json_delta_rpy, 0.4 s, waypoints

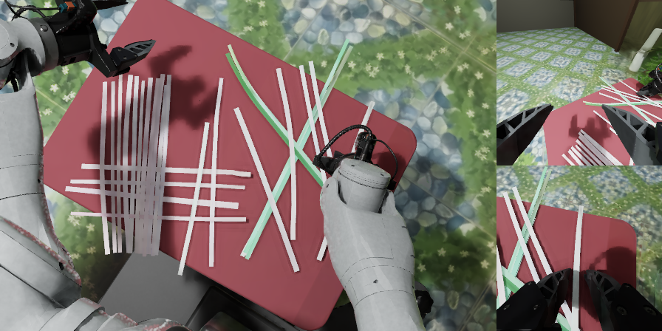R 427 -1 12, 41 10 -91, 26 -97 0, 28. L 363 414 257, 75 -30 -58, -37 -93 0, 79. Camera 127 36 1172, 16 11 -98, 56 -83 0

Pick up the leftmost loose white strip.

{"right": {"position": {"x": -0.5, "y": 1.4, "z": 0.8}, "rotation": {"roll": 0.1, "pitch": 0.1, "yaw": 0.0}, "grip": 0.34}}
